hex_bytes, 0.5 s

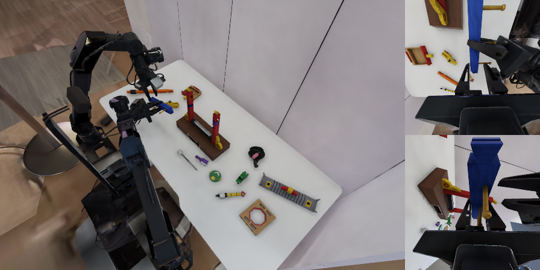R -193 741 680, 88 2 47, -11 -97 24, 27. L -232 711 713, 15 97 -18, -70 -2 -72, 33. Camera 900, 0 82 57, 100 0 0

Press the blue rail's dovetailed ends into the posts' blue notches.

800800800800800800FFF7F87EA746802801801A5D
